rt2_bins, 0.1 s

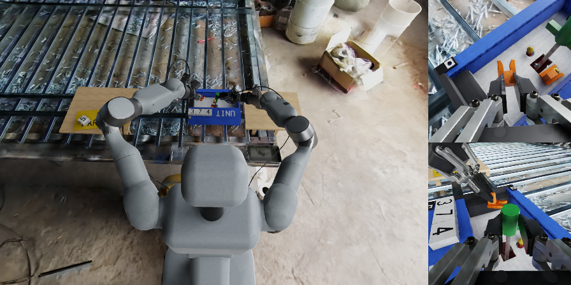R 730 -26 186, 35 89 -31, 93 -37 -4, 22. L 734 80 160, 51 -35 -79, -56 -83 1, 11. Camera -197 8 1206, 51 -1 -86, 2 -100 3

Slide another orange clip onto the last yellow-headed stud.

0 128 128 128 128 128 128 255 128 126 128 128 128 123 255
